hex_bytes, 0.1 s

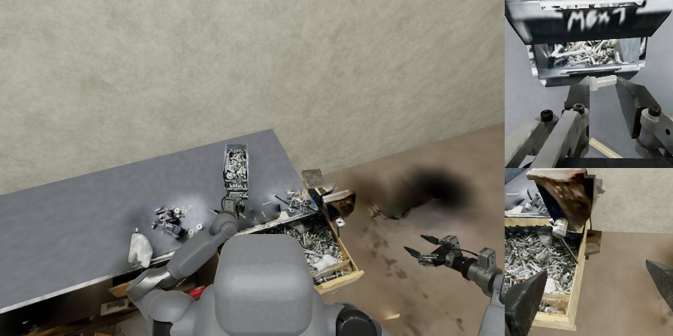R 580 940 387, -42 57 71, 87 2 50, 88. L -81 1111 675, 11 61 78, 99 0 -13, 24. Camera 1166, -1 79 62, 100 1 0

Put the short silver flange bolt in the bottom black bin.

80080080080080080000084E7D485880780580AFFF
